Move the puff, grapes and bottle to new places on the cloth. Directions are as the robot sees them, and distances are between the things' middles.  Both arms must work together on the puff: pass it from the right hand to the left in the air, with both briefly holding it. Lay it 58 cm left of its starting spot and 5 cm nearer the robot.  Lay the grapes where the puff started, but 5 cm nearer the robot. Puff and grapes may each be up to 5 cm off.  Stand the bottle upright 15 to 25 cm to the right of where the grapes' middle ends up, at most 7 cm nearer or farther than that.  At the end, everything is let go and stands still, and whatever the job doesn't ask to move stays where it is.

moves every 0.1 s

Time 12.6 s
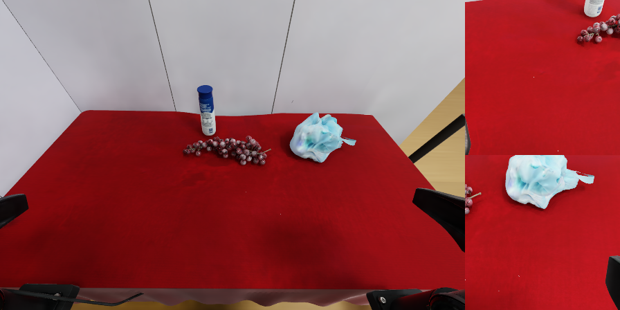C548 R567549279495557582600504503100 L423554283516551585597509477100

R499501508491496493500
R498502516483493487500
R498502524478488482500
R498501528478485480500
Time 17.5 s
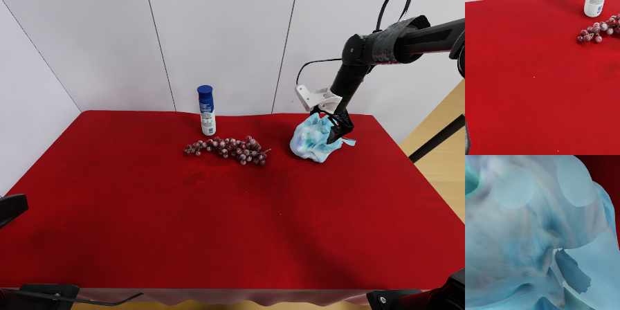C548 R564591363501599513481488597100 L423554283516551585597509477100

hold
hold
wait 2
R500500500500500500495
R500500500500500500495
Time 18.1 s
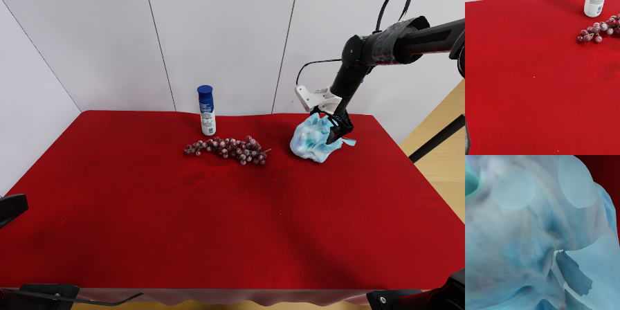C548 R564591362501599513481487597098 L423554283516551585597509477100

R500500500500500500490
R500500500500500500490
R500500501500500500490
R500500501500500500495
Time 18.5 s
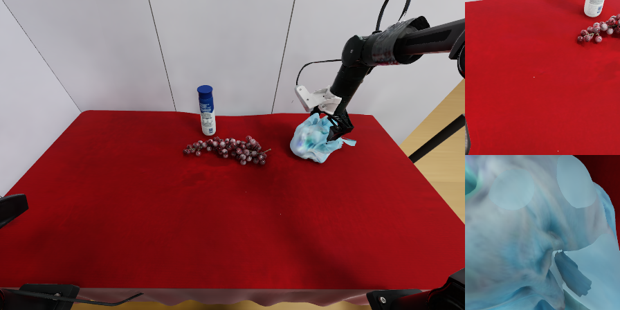C548 R564592362501599513481488597094 L423554283516551585597509477100

R500500501500500500495
R500499501500500500495
R500499501500500500505
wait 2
R500484501502500500500 L508499508502508497500
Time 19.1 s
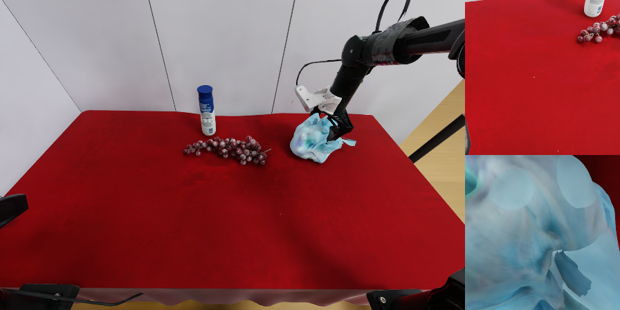C548 R564592362501599512481488597094 L424554284516551585597508476100

R499469500503501500500 L515497516505515494500
R496459497504508502500 L525496528507518490500
R492452495505516503500 L531494536508517487500
R488460493505524505500 L538494541507513486500
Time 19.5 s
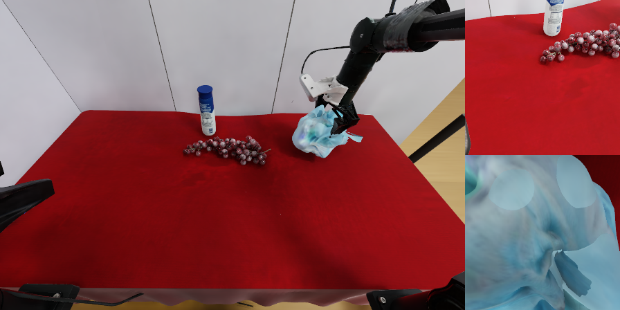C548 R564582361501599514491486599094 L432553291538543582591501457100

R485471490503528506500 L543493543505509486500
R482479488502529507500 L548494544503506486500
R482484485501530507500 L552494543501505486500
R483485485501530507500 L557496542498506485500
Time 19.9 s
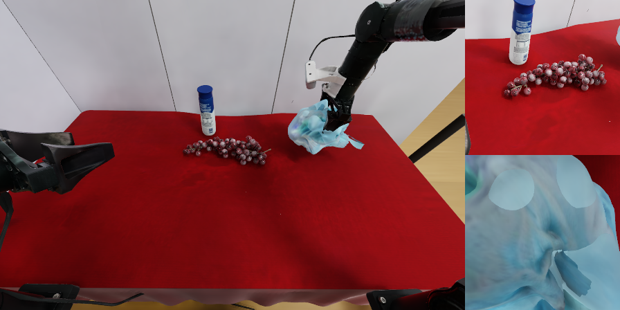C548 R560577357500599514524486596094 L448552305549536579587489451100

R483484486501530507500 L560498540496507484500
R482483487501530507500 L563501538493509481500
R482483487502530507500 L557495534494507481500
R487487492502520505500 L547496523493510483500
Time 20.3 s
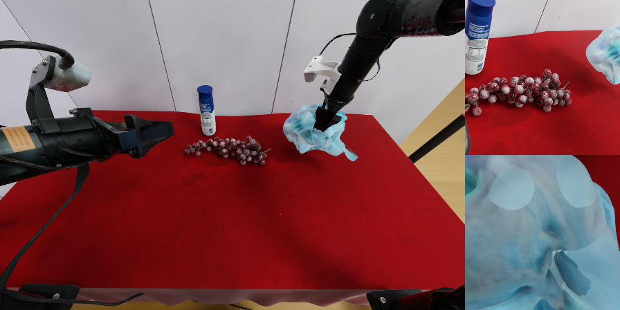C548 R556574353498599513555490583094 L467554317560534573580471448100

R487487492502520506500 L550501518489514482500
R486486492503523506500 L556506518484517479500
R484484489502528508500 L559508517481518477500
R482483489502529508500 L556507515480518476500
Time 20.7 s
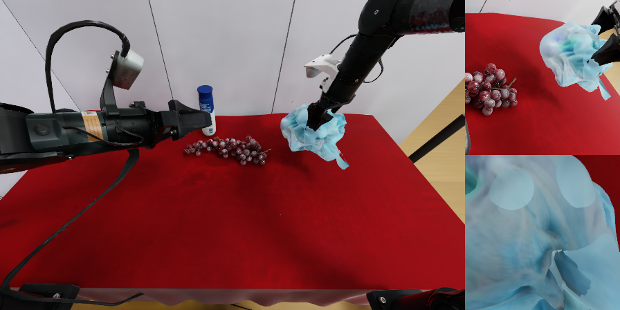C548 R552572349496599512575495566094 L484557322577532555562445444100

R483483489502529508500 L551506511479519478500
R483484489502530508500 L547506508479519479500
R483484489502530509500 L543507505478520480500
R483484489501530509500 L539507503478521481500
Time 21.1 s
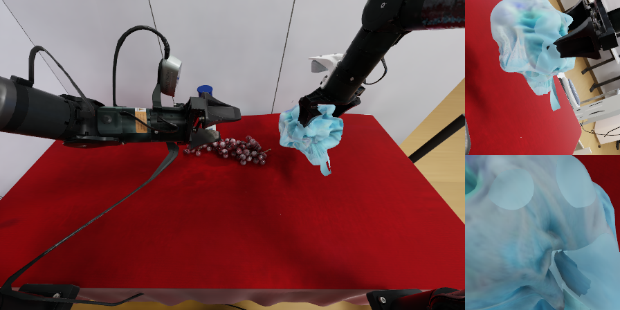C548 R548569345493599512593502538094 L499560325592524530536420452100

R483484489501530510500 L525503501485515487500
R483484488500529510500 L512499499493508493500
R483485488500529510500 L504497499498503497500
R483485488500529510500 L502497501
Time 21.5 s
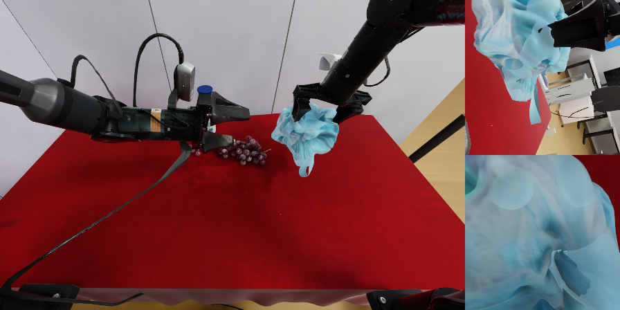C548 R544566340489599512599511505094 L503561325596519519526413458100

R483485488500529510500 L502497501
R484484488499529510500 L501498501
R484484488499529511500 L501498501
R484485487499529511500
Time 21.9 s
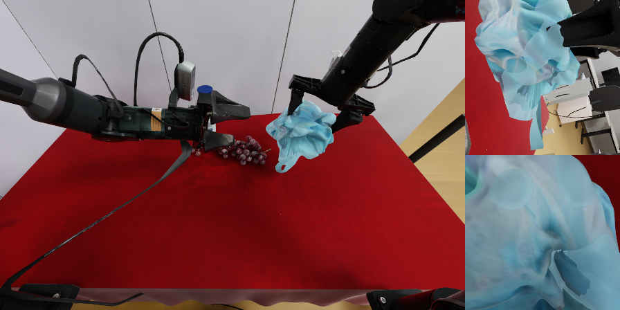C548 R540563335484598513594519473094 L504560325597518518525413458100

R484485487498529511500
R484485487498529512500
R484485487497528512500
R484486487497528512500
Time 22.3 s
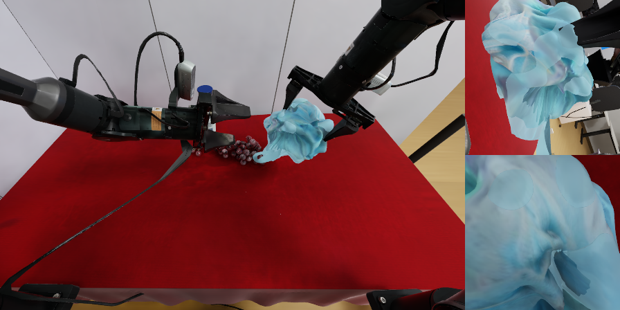C548 R536560329477596513578526443094 L504560325597518518524413458100

R484486487496528512500
R485486487496528512500
R489488492498519509500
R493491496500510505500
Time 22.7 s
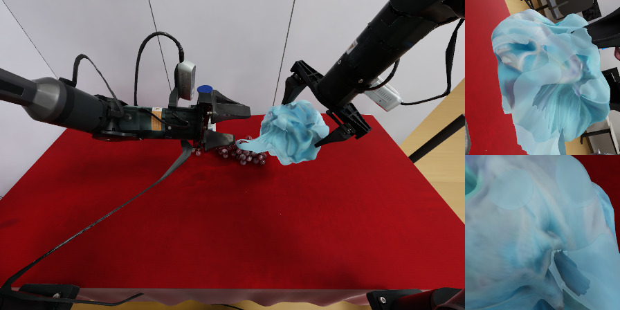C548 R532558325472595514557528423094 L504560325597518518524413458100

R496493500502503503500
R497494500503501502500
R498494501503501502500
R498494501504501501500
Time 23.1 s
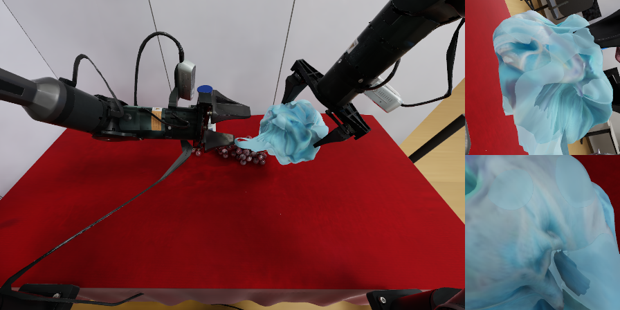C548 R532558325471595515556529422094 L504560325597518518524413458100

R498495501503500501500
R499497501
hold
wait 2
L512500503
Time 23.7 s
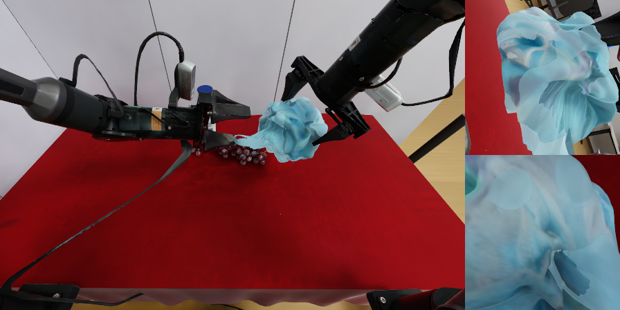C548 R531557325470594517555531423094 L504560325597518518524413458100

L523500505
L530501507
L532503508
L530504508
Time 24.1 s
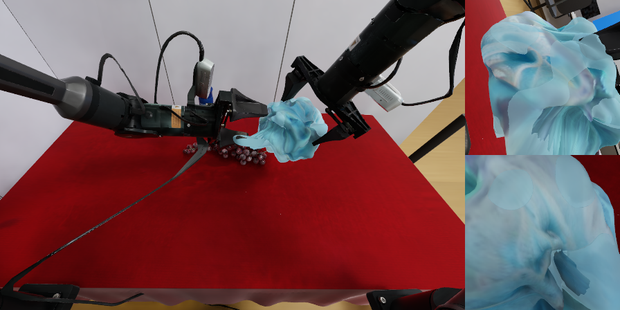C548 R531557325470594517555531423094 L513560327597518517524413457100

L527505507
L525505506
L523504505
L519504504
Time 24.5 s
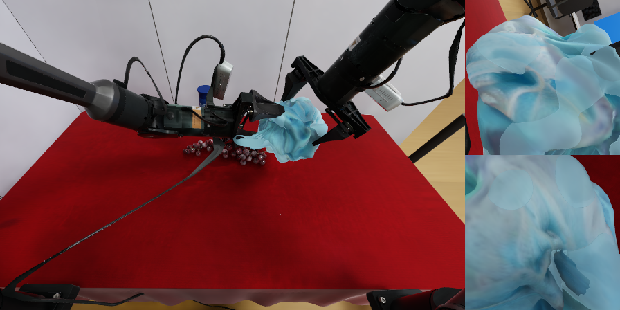C548 R531557325470594517555531423094 L521562328597518517524413457100

L515503504
L509503503
L505503502
L503502501
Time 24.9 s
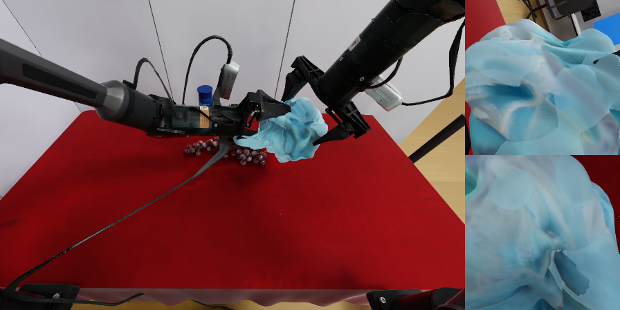C548 R531557325470594517556531423094 L524562329597518518524413457100

L502502500
L502502500500499501495
L501502500500499501495
L500502500500499501492
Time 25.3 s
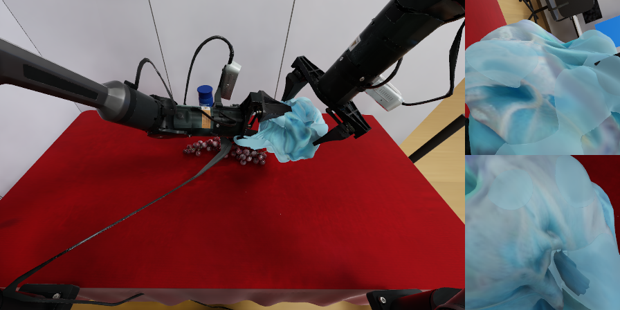C548 R532557325471594517555531423094 L524562329597518519524413458096

L500501500500500501492
L499501500500500501492
L499501500500500501492
L499501500500500501495
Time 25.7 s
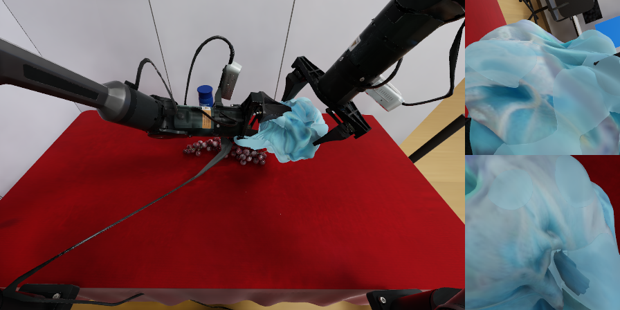C548 R532557325471594517555531423094 L524562329597518519524413458093

L499501500500500501495
L499501500500500501506
hold
hold
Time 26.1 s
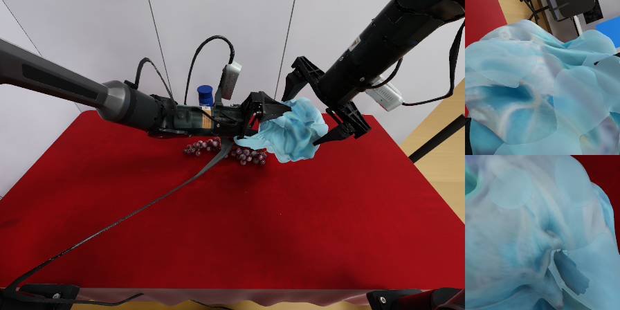C548 R532557325471594517555531423094 L524562329596518519525413458093

hold
hold
R499500500500500500514
R499500500500500500507
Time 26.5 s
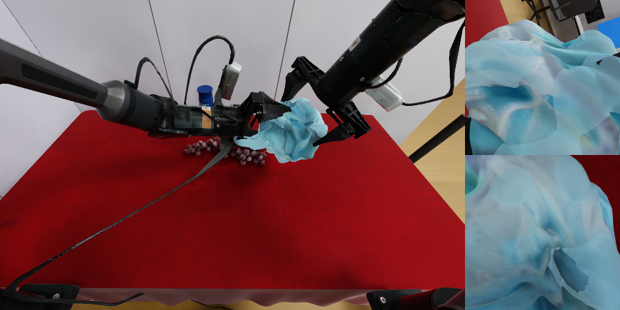C548 R532557325471594517556531423098 L524563329596520519526413458093

hold
R500500500 L501497499
L501496499
L501496499
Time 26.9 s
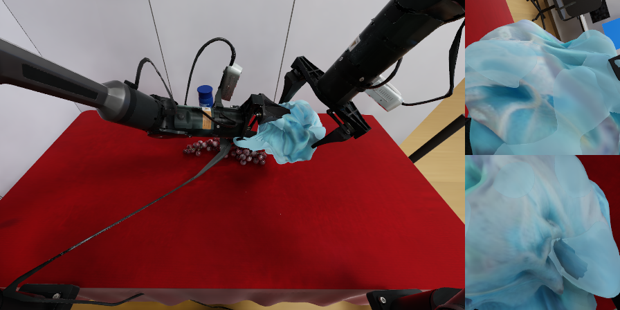C548 R531557325471594517556531423099 L524564330596521519527413458093

R504489497 L501496499
R508479495 L501496499
R511472492 L501497499
R513470490 L501498499
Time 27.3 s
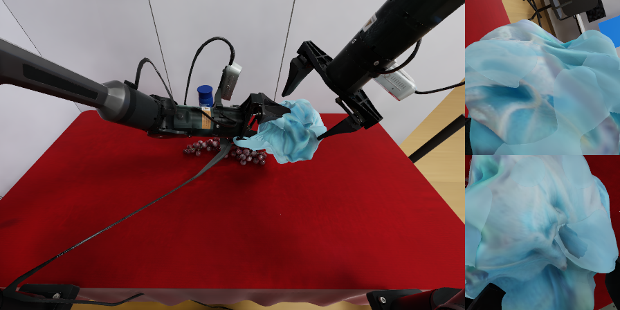C548 R532549324469593518556533424099 L524563329596519519526413458093

R511482492 L477499508495491501500
R508493494 L453500516490483503500
R505501496 L434501524488475503500
R505503498 L426501531487471503500
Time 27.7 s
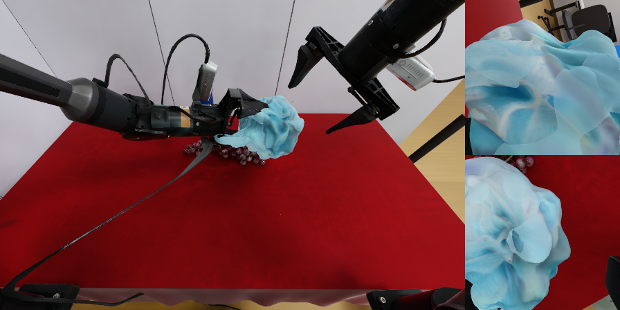C548 R534546323469593518556533424099 L511563334591524533534411470093

R499507503500491495500 L424504530487471503500
R494512508502481492500 L424506527486471502500
R488517513504473489500 L423509524487472501500
R486521514504469488500 L423512523488472501500
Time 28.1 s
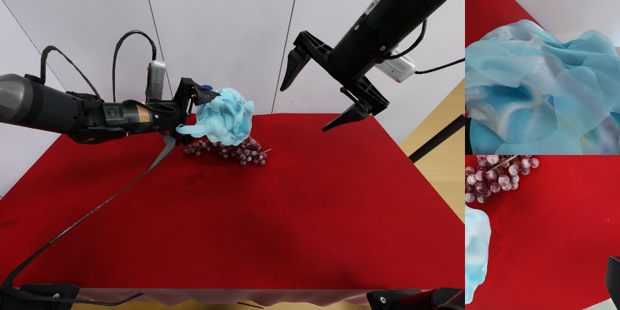C548 R531548326472595515571531437099 L486565345577532556542410494093

R485521514505468488500 L423515520490473501500
R485520515505468488500 L423517518491473500500
R484520515506468489500 L423520516492474500500
R484520516506468489500 L424522515493476501500
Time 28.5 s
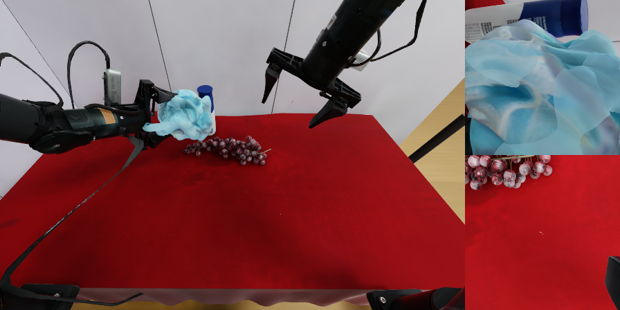C548 R525553331478597512591525468099 L461570353557538572541410515093

R484520516506467489500 L425524515494478502500
R483520517507467490500 L427525515495479503500
R483520516507467490500 L435526513495482502500
R483521516507467490500 L443524511496484502500
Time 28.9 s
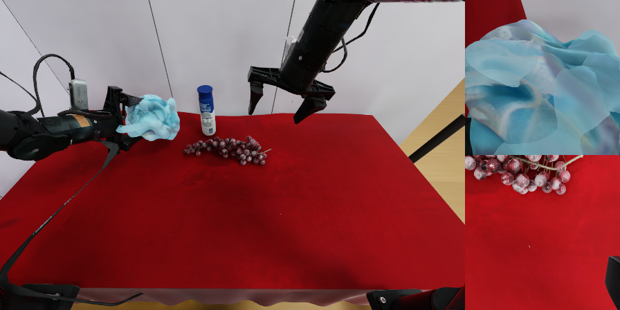C548 R519559337483598511599516505099 L437578359538544582538412529092

R483521516507467490500 L458519508497489501500
R483521517507467491500 L468515505498491501500
R483521517507467491500 L478513504499494500500
R482521517507467491500 L482513504500495500500
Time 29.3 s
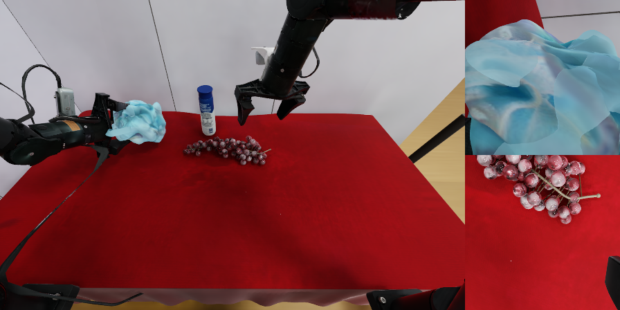C548 R513565342488598512591506540099 L427583362530546584536413535092

R482521516507468491500 L486515503500496500500
R482521516507467492500 L487517502500497500500
R482521516507467492500 L491519501
R482522516507467492500 L494520499
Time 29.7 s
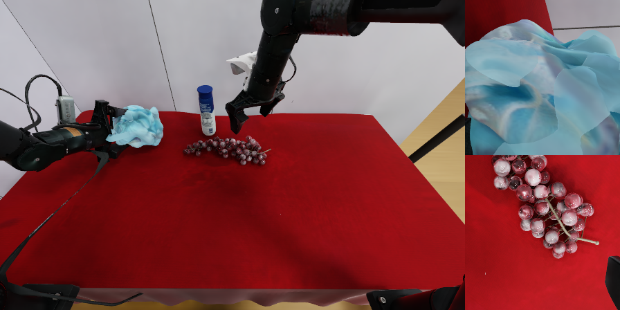C548 R507571347490598515571497570099 L423589363528546585535413535092

R481522515507467491500 L497514499
R481522515507467491500 L498508498
R481522515507467492500 L498504498
R482522514507467492500 L499503498
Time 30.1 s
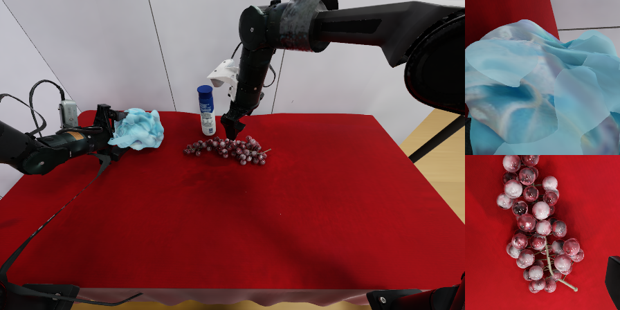C548 R500577352492598518541487590099 L423591363528545585536413535092

R488516510505478494500 L499503498
R494510506503488496500 L499503497
R498505503501496498500 L499502498
R499503502 L499502498
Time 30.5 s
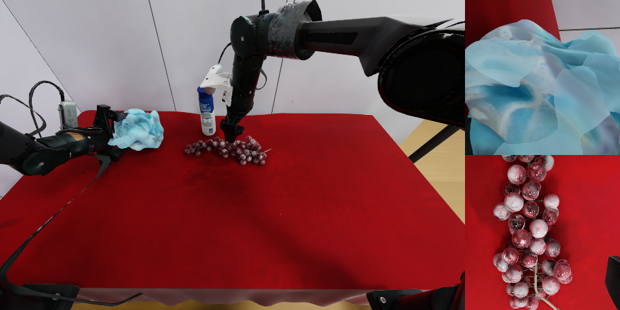C548 R497580353492598520527483595099 L423591363527545585535413535092

R500503501 L499502499
R501504500
R501504500
R500503499
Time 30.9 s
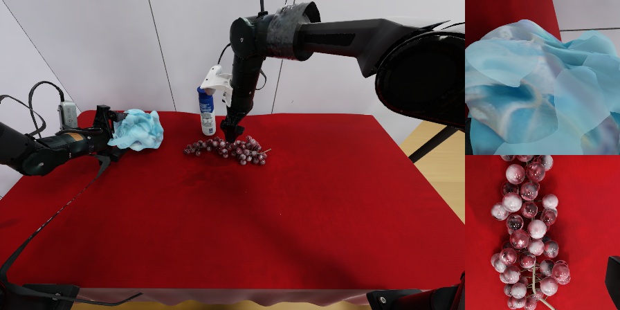C548 R498580354493598520526483595099 L423591363527545585535413535092

hold
hold
hold
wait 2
R498517504497500498500 L500500500499499500514
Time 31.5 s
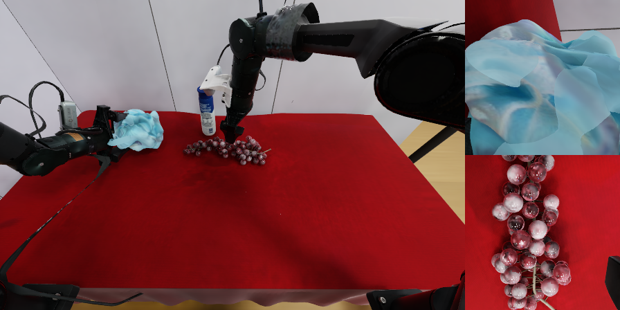C548 R497581354493598520526483595099 L423591363527545585535413535094

R495535508495500496500 L500500499499499500509
R495546509494500496500 L500500500499499500505
R497548508494500496500
R499541507496500498500 L497499491499499501500
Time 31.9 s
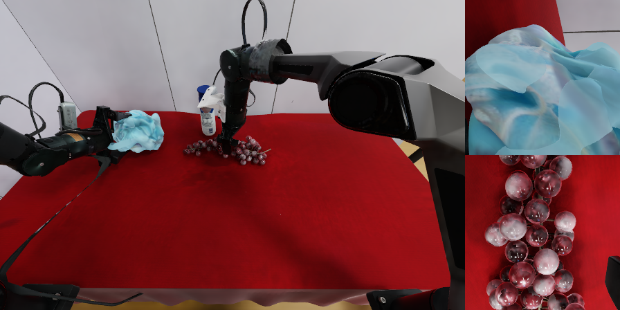C548 R495596356498599513524488596099 L422592362526546585535414537100

R500535508 L494499481498499501500
R499528508 L491498474497498501500
R499524508 L490498472497498502500
R500518507 L490492471499498502500
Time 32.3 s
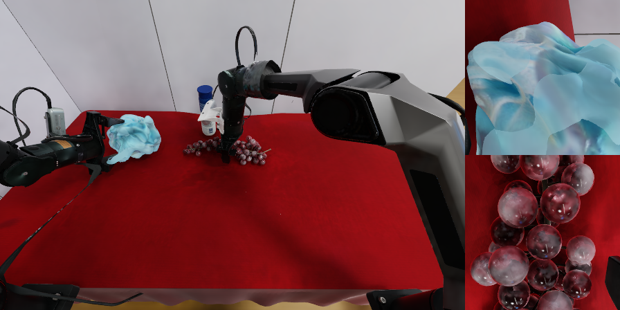C548 R494606357498599512523488597099 L418591354523550584533415541100

R501515505 L489487470501498502500
R502510503 L486478467505497502500
R503505503 L485471465507496502500
R503503502500501500494 L485466463510494502500
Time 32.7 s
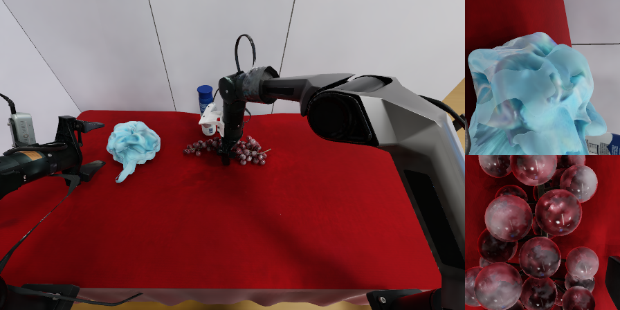C548 R494609358498599513524488596098 L412585343516547587533414540100

R503502502500501500494 L485465462512493503500
R503501502500502500488 L492476475509496502500
R503501502500502500488 L499487489505499501500
R503501502500501500488 L503494498
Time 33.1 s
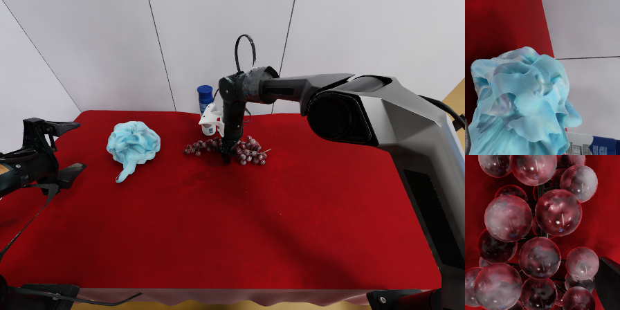C548 R494609358498599513524488596083 L408578335509540591532412535100

R502501501500501500488 L503496500
R501501500500501500488 L503497500
R501501500500501500488 L503497501
R501500500500500500488 L503497501
